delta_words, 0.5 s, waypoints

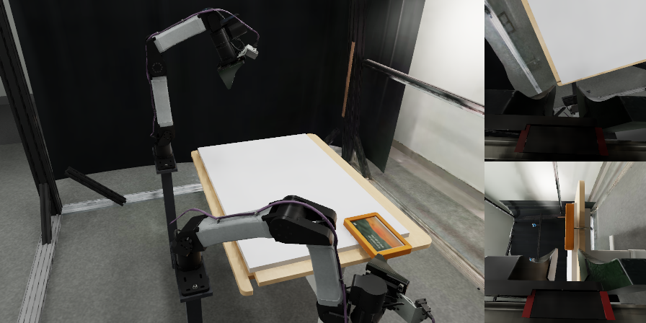R 363 715 715, 63 -1 78, 1 100 0, 43. L -44 434 1382, 41 91 -2, -8 1 -100, 44. Camera 731, 0 49 87, 100 0 0

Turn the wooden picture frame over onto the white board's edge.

R left 4 down 6 near 22 ccw 1 tipleft 2 L left 1 tipaway 0
